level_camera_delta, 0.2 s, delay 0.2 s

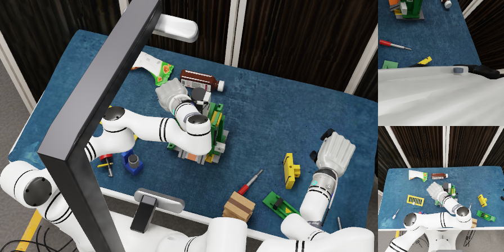R 362 1221 637, -31 72 62, 55 -40 74, 35, tips -14 73 141, -26 125 140, -27 81 80, -45 84 77, -63 89 72. L -2 1230 784, 50 85 16, -42 8 90, 52, tips 13 67 143, 25 135 141, 30 85 81, 49 88 78, 67 93 74. Camera 1502, 0 87 50, 100 0 0

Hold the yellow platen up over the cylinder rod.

R499510494505516527499m500500500l500500500 L458490540519490496505t499500500i500499500r500500500
